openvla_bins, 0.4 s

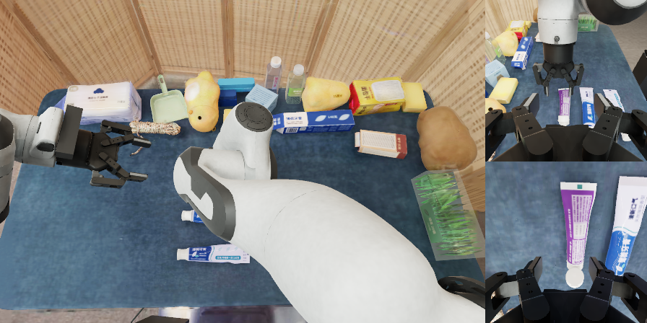R -70 37 778, -28 36 89, 2 93 -36, 58. L -216 -3 608, 84 18 52, 4 92 -38, 68. Camera 837, 1 -38 -93

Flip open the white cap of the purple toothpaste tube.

128 128 128 127 128 128 173 128 128 128 128 128 128 204
